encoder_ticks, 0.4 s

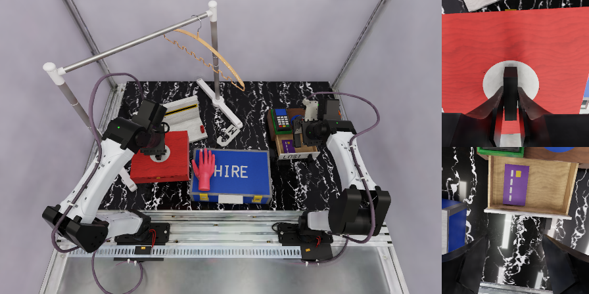R joints -4 78 66 -47 -8 -10, 311 -306 158, 52 9 -85, 15 -99 -1, 67. L joints -26 71 82 -75 -13 -24, 226 224 237, 48 1 -88, 2 -100 0, 14. Camera -171 12 947, 50 0 -86, 0 -100 0
2003,2932,2801,1508,1957,1931,67,1748,2858,2976,1198,1905,1774,14

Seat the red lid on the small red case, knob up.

2003,2932,2801,1508,1957,1931,68,1844,2797,2771,1379,1966,1862,0
